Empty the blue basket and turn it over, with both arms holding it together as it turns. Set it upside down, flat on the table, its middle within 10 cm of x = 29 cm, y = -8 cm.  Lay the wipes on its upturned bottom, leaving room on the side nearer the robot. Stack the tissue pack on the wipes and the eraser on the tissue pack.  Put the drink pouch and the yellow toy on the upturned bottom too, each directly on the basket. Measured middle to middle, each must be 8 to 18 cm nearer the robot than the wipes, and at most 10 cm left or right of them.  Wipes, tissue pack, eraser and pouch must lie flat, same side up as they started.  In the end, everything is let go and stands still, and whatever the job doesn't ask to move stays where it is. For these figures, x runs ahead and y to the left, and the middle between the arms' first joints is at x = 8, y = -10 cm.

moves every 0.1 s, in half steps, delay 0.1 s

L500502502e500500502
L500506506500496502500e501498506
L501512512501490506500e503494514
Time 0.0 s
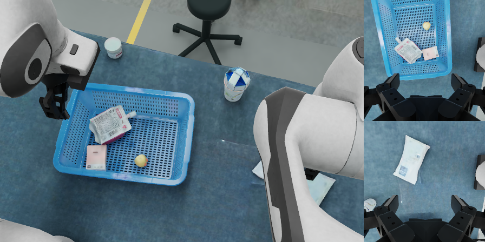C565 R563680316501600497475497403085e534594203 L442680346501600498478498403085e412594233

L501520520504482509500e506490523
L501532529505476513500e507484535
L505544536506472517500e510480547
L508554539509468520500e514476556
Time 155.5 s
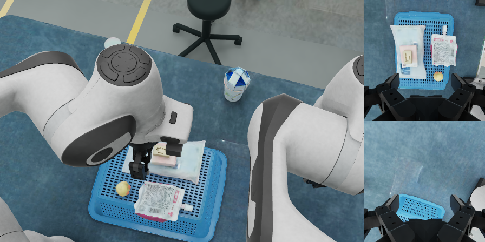C565 R563685314500600500513500401082e522596204 L484684318501600501481501402085e392596243

L481492499499506502500
L485494500
L492496500
L496498499
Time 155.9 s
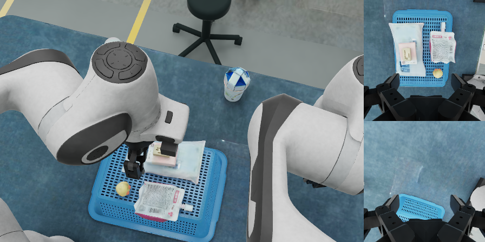C565 R563685314500600500513500401082e522596204 L482683318501600500480500402085e391596242

hold
hold
hold
hold
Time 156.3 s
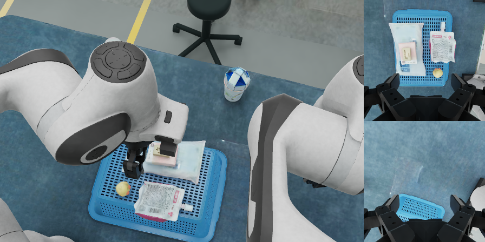C565 R563685314500600500513500401082e522596204 L482683318500600500479500402085e391596242

hold
hold
hold
hold
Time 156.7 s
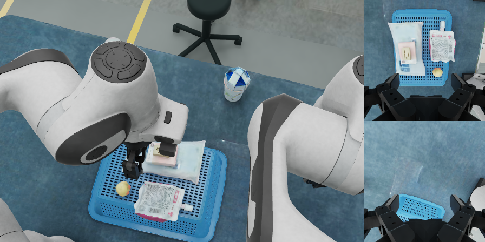C565 R563685314500600500513500401082e522596204 L482683318500600500479500402085e391596242

hold
hold
hold
hold
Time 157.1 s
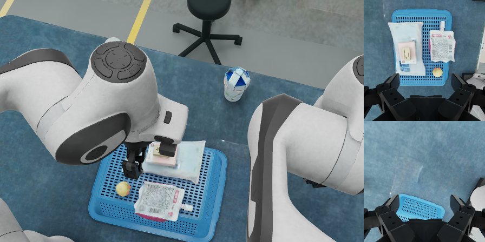C565 R563685314500600500513500401082e522596204 L482683318500600500479500402085e391596242

done
